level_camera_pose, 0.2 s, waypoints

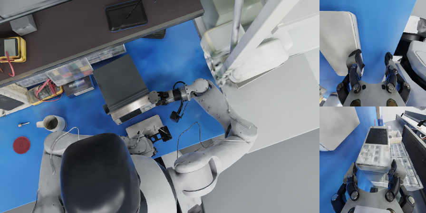R -50 1290 238, -95 18 -24, -21 -97 12, 92. L -51 1370 34, 16 98 8, 45 0 -90, 62. Camera 1394, -1 99 16, 100 1 0
R487823310405518476479403512092 L487842259516598508545500410062

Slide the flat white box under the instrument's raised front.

R487823310405518476478403512052 L481843269516598508546500411063
